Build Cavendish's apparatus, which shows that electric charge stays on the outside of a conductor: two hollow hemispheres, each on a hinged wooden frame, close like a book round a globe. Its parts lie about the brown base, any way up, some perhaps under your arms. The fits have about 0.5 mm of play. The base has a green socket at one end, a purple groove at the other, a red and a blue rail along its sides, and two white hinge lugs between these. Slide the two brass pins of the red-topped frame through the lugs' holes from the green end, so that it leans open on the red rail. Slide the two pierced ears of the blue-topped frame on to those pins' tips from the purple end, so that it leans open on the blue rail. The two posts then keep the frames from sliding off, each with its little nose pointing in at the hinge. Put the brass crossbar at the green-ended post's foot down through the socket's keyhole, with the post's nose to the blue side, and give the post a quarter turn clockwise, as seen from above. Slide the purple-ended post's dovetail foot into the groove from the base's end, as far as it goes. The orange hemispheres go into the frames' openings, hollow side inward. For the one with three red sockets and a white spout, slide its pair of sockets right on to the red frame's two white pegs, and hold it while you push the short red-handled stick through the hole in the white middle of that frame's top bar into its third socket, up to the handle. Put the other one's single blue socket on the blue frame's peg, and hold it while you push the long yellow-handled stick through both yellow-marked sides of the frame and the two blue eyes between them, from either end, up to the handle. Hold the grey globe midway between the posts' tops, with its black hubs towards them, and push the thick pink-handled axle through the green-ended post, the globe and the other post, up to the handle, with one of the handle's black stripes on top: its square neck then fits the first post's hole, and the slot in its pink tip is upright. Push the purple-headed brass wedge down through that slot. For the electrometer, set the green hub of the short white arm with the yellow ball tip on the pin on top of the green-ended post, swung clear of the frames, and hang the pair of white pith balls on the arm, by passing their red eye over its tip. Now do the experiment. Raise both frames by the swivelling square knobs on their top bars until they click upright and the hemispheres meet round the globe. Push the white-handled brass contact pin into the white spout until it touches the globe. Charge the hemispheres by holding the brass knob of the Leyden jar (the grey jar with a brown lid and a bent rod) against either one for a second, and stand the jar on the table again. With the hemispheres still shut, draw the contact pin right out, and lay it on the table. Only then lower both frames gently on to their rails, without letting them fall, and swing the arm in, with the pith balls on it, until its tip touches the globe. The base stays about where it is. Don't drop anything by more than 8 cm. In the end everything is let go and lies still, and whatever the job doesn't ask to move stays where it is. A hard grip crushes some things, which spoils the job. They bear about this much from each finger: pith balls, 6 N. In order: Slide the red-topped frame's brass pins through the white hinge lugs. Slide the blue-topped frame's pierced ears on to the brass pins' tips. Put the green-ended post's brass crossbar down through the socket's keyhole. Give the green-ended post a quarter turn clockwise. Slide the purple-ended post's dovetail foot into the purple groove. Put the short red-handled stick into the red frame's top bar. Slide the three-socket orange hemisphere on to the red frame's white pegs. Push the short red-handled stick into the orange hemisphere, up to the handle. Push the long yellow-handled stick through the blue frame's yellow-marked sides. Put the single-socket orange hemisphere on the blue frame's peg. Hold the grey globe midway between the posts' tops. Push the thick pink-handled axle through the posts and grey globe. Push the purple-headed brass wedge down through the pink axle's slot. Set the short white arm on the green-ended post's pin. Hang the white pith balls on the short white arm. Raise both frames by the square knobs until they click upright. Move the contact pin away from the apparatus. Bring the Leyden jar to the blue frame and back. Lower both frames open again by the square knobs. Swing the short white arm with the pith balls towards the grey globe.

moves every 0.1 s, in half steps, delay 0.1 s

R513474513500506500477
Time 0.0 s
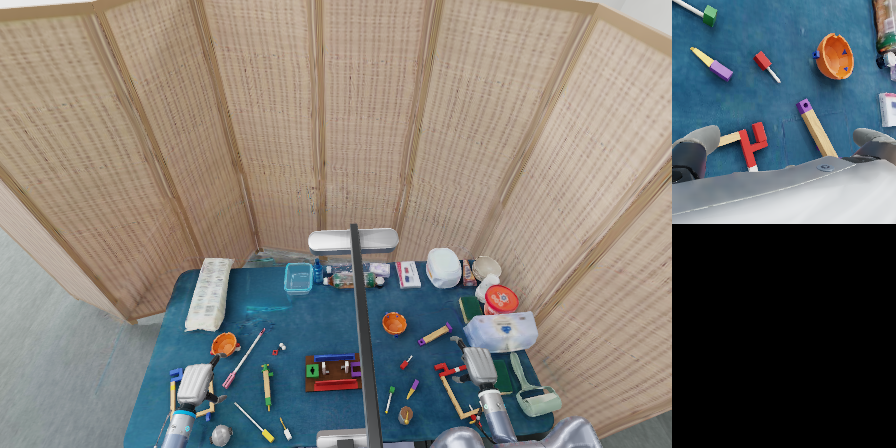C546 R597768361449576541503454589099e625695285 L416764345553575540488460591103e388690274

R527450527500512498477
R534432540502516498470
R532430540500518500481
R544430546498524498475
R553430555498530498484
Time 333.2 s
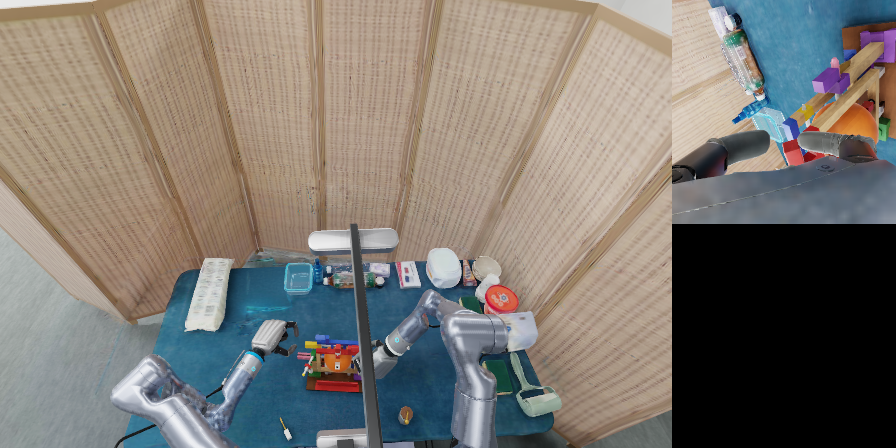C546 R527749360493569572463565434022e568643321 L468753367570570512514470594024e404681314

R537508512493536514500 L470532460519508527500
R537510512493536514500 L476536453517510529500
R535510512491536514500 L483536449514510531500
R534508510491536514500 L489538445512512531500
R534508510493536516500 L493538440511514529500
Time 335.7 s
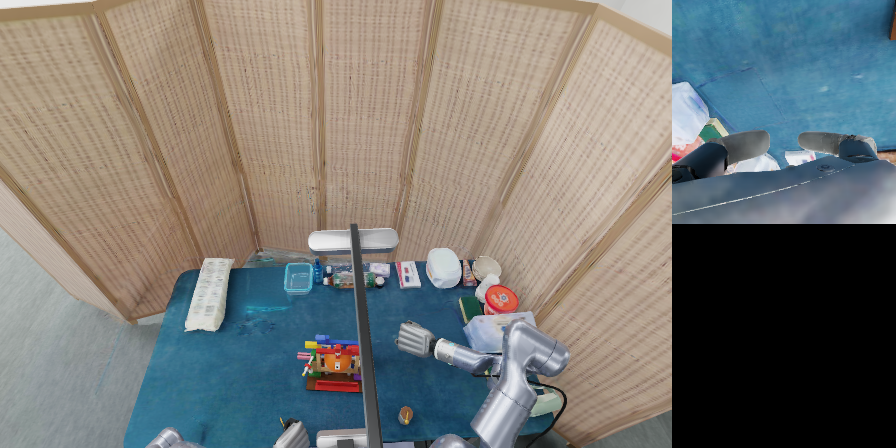C546 R565759372522594527406513532022e598656318 L466802315477591534585502552025e404728292

R534510508493536516500
R532508508493534514500
R532508510491534514500
R532508510491536516500
R534510508493536516500e514510493
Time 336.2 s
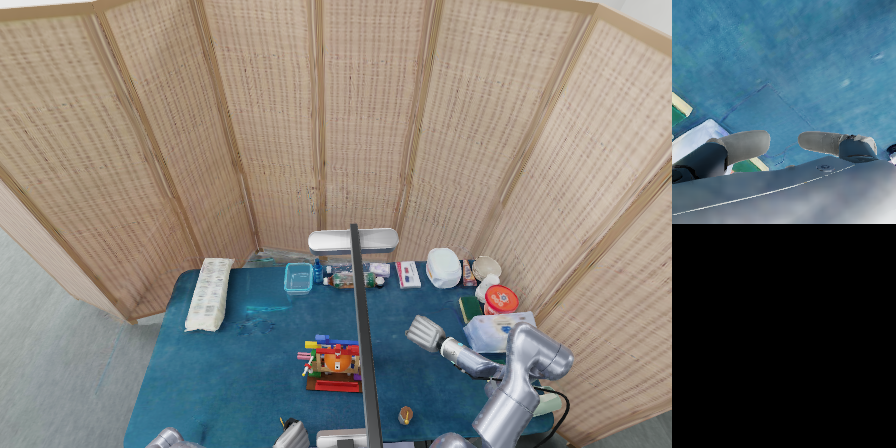C546 R573761374517597515419505559022e601658318 L466802315477591534585502552025e404728292

R534510508493536516500
R532510510491536516500
R528510509491532514500
R524508505494526510500
R520506503496522508500
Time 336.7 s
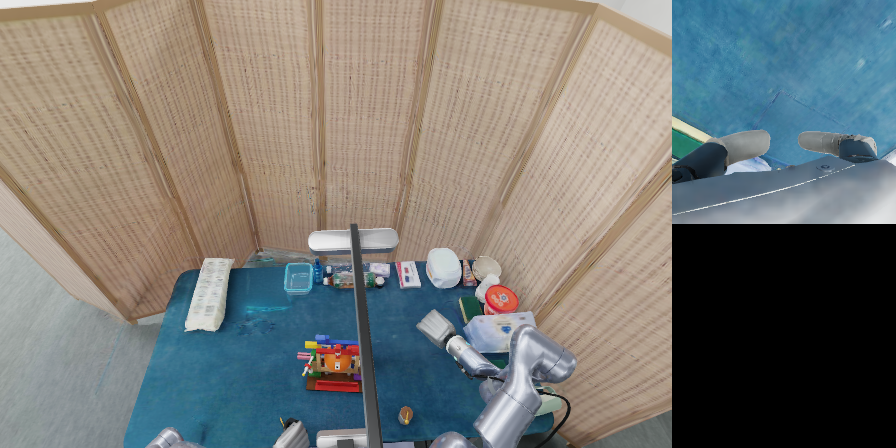C546 R581763377508600505439500579022e603660318 L466802315477591534585502553025e404728292

R512504503498512506500
R510504503498510506500
R512504503498512506500
R514504503496514506500
R514504503496514506500
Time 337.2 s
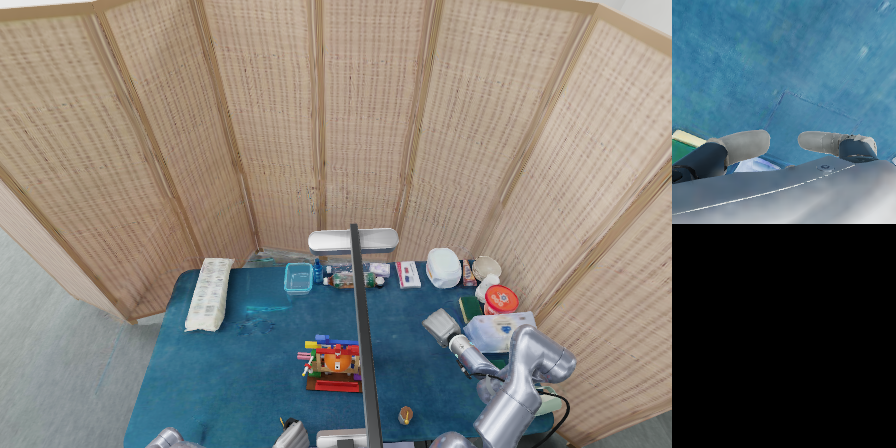C546 R584764377503600502449500586022e603660318 L466802315477591534585502553025e404728292

R512504505496514506500
R506502504498508504500
hold
hold
hold
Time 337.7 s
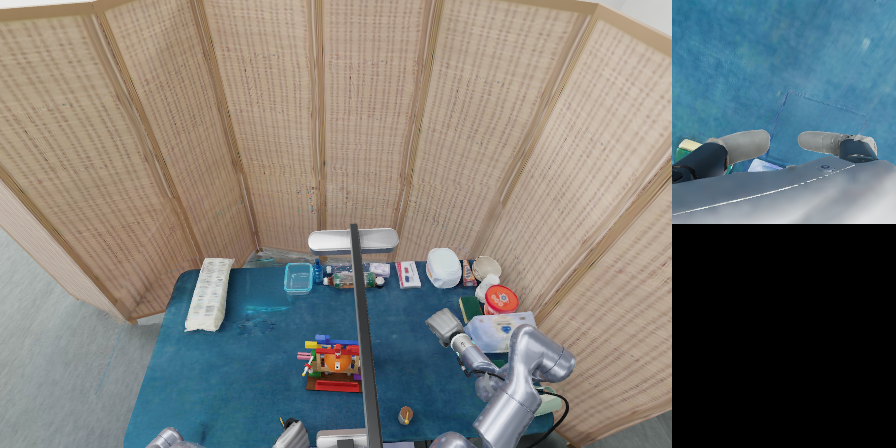C546 R586765378500600500454500589022e603660318 L466802315477591534585502553025e404728292

hold
L494520508
L489540515
L491536516
L495524510
L500512504500502500473
L500504502500502502473
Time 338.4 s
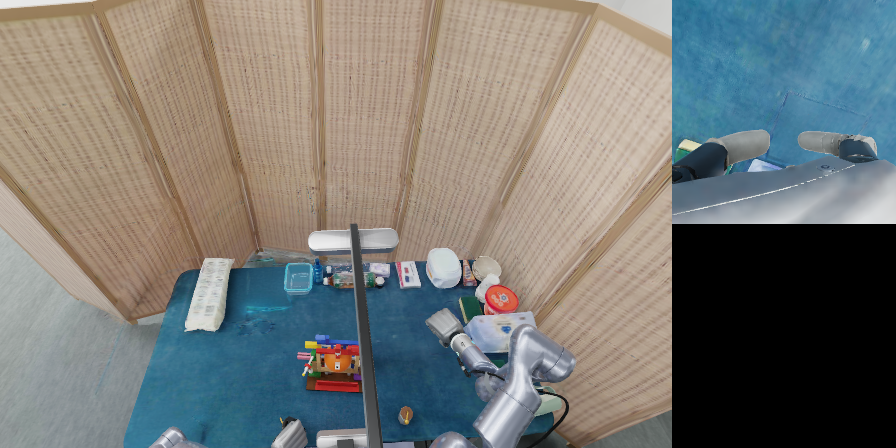C546 R586765378500600500454500589022e603660318 L464809318476591534585502553013e404728293

L502478500500502500491
L502454500500502500491
L502442500500502500491
L502442498
L500466498
